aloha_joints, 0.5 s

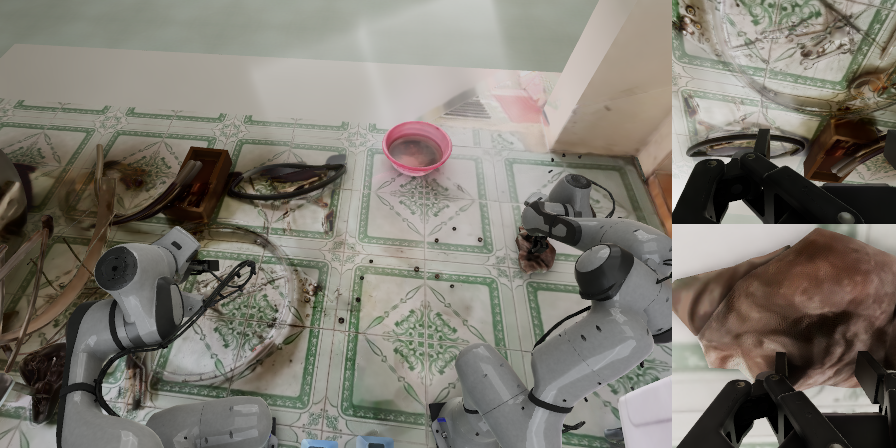R joints 112 -44 -142 -103 -36 134 -91, 535 -672 43, 0 0 -100, -98 22 0, 58. L joints 3 -61 8 -161 3 127 7, 351 363 392, 47 -2 -88, 1 100 -1, 88. Camera -125 32 1241, 56 -2 -83, -8 -100 -2
[0.058, -1.072, 0.147, -2.804, 0.051, 2.211, 0.118, 1.00, 1.950, -0.767, -2.485, -1.793, -0.629, 2.338, -1.592, 0.66]

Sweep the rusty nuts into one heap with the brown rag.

[0.058, -1.072, 0.147, -2.804, 0.051, 2.211, 0.118, 1.00, 2.185, -0.945, -2.464, -1.550, -0.696, 2.236, -1.687, 0.65]
